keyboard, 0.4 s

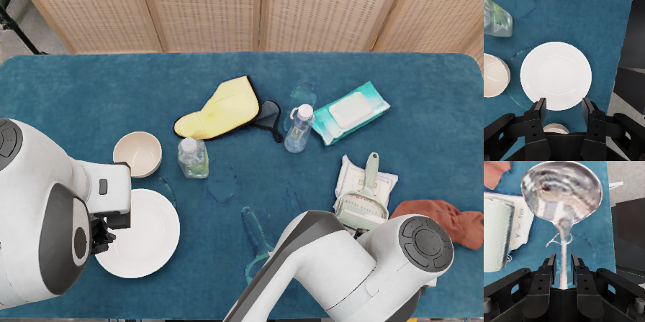R 223 769 65, 1 100 0, -17 0 -99, 19. L -237 631 130, 0 100 0, 11 0 -99, 45. Camera 874, 0 93 36, 100 0 0

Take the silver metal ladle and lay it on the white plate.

R> a50 r14 w15 q3 x19
